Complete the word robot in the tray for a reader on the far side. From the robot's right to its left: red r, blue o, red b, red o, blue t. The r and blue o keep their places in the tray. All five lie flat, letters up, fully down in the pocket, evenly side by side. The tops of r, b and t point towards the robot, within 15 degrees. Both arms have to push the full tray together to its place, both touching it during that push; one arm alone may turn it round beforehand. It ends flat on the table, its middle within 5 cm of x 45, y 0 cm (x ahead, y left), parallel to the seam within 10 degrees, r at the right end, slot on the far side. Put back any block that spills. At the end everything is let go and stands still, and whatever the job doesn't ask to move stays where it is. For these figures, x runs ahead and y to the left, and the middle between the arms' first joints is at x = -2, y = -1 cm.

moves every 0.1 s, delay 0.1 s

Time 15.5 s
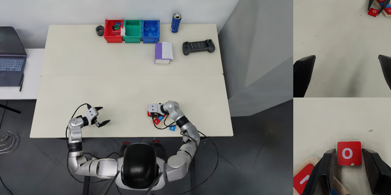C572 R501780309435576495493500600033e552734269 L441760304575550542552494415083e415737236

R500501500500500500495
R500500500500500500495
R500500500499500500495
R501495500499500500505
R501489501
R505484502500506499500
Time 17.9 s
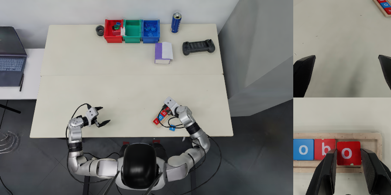C572 R528776316462586533566500575031e562732261 L441760304575550542552494415083e415737236

R501506500500501500500
R500507500
R499506500
R499504500
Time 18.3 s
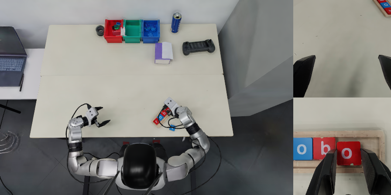C572 R528778315462586533567501574031e562732260 L441760304575550542552494415083e415737236

R498503501
R497502501
R497502502
R497501502
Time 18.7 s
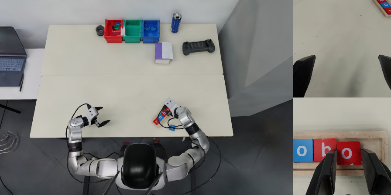C572 R527779315461586533567502574031e562733260 L441760304575550542552494415083e415737236

R497500502
R498499502
R498499502
R499499501
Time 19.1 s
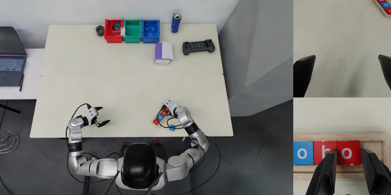C572 R526779315461586533567502574031e561733261 L441760304575550542552494415083e415737236

R499500501
hold
hold
R500499501501500499514
